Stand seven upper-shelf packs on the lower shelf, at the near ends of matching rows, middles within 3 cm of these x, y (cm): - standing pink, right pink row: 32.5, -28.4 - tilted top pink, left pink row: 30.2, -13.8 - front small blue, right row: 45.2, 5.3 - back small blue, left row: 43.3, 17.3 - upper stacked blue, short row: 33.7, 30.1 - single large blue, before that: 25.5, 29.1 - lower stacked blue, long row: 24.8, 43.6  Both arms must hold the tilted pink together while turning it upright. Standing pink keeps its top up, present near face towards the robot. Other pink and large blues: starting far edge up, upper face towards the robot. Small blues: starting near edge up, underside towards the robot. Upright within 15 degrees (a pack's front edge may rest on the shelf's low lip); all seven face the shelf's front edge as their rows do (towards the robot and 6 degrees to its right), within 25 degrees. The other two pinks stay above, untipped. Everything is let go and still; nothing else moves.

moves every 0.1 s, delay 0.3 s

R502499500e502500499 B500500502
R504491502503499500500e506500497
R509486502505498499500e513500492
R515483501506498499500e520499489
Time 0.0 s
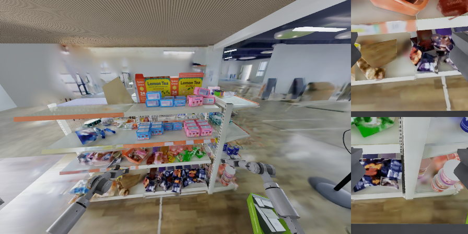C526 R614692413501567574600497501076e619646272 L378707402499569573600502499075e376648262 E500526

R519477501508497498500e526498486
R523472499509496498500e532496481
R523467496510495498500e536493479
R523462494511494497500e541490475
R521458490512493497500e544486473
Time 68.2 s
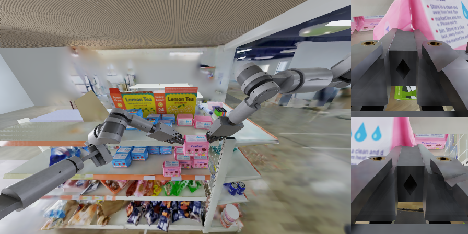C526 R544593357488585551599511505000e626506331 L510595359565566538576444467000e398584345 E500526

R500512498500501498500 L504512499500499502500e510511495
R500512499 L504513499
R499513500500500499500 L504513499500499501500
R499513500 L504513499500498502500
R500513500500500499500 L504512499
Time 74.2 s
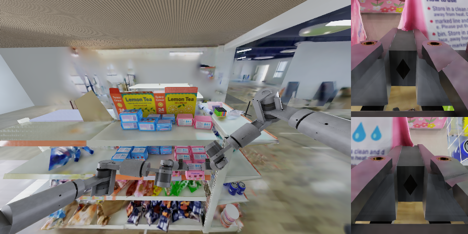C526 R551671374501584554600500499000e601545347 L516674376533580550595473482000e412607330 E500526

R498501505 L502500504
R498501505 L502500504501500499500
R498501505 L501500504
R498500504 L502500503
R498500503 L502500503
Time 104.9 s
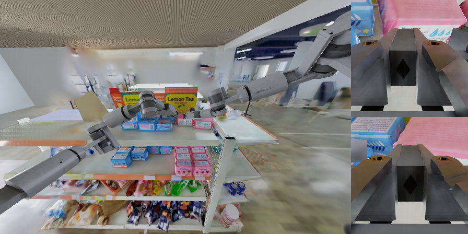C526 R512581422465546581594517531000e602497332 L497582422538562568593473473000e400565352 E500526

R498501502 L501500503
R498500503 L501500503
R499500502
hold
hold
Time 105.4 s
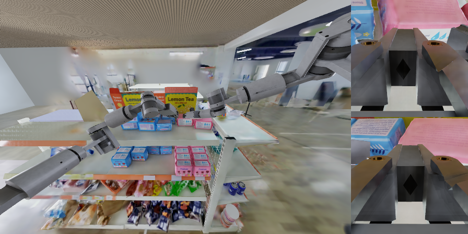C526 R512581423464545582593517532000e602498332 L498582424537562569593473474000e400565352 E500526

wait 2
B497506500
B496510500
B495515500
B494518500
B493519500
B493519500
B493519500
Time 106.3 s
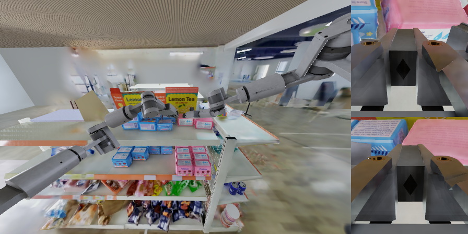C526 R510581423464545582593517532000e600498332 L496582424537562569593473474000e399565352 E500526

B493518500
B493518500
B493518500
B494519501
B494519501
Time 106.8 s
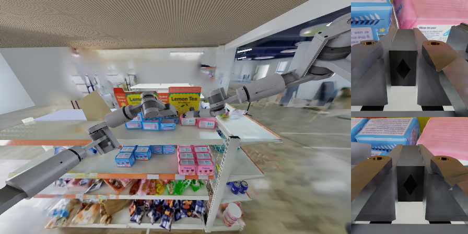C525 R514578422463545581593517532000e605495331 L500579422537562569593473475000e403562350 E500526

B494519500
B493519500
B493519501
B493519501
B493519500
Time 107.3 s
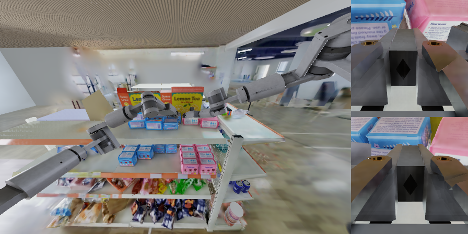C526 R512582417464545582593517531000e601499326 L498583418538562569593473473000e400566347 E500526

B493518500
B493518500
B494518500
B494519501
B494519501
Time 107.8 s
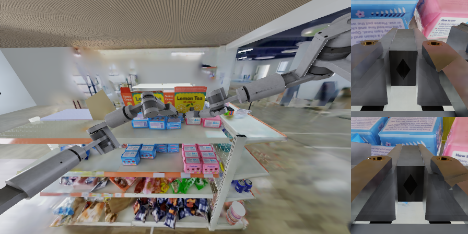C526 R513580419464545582593517531000e604496327 L500580419537562569593473474000e402564348 E500526

B493519500
B493519500
B493519500
B493518500
B493518501
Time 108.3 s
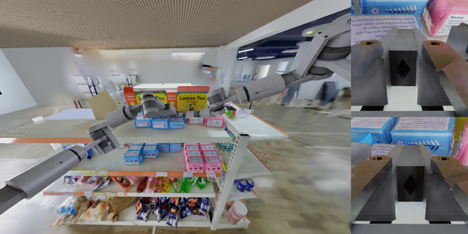C525 R516582423464545581593517532000e607499332 L502583423537562569593473474000e406566351 E500526

B493518501
B495514500
B497510500
B498505500
hold
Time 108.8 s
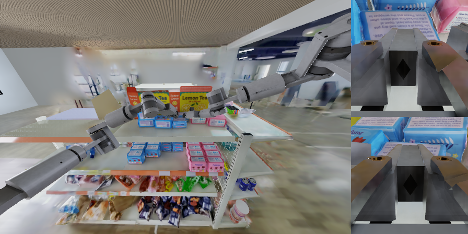C526 R514582421464545582593517532000e605499331 L500583422537562569593473474000e404566350 E500526

hold
hold
R500502506 L500502506
R500504512 L500504512
R500504513 L500504513
R500505513 L500504513
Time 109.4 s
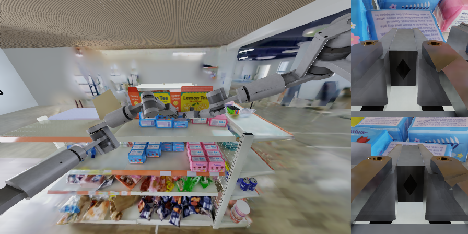C526 R515586417464545582593518531000e605503325 L501587418537562569593473474000e404570345 E500526

R500505513 L500505513
R500505513 L500505513
R500505513 L500505513
R500505513 L500504512
R500507512 L500506511
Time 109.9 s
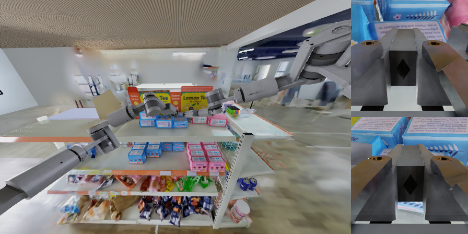C526 R515588425464545582593518531000e604507328 L501589426537562569593473474000e405570345 E500526

R500509511 L501507511
R500509511 L500508511
R500511506 L500511506
R499513501 L500513502
R500514501 L500515501
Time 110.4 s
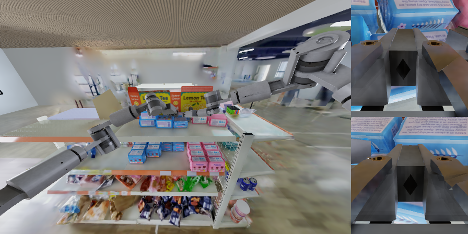C526 R515592431464545582593518531000e603511330 L501591432538561570593473473000e405571345 E500526

R500515501e502514508 L500515501
R500511500e502512506 L500510500
R500504494 L500505494500501500500
R500501488501501500500 L500501488
R500500486 L499501487
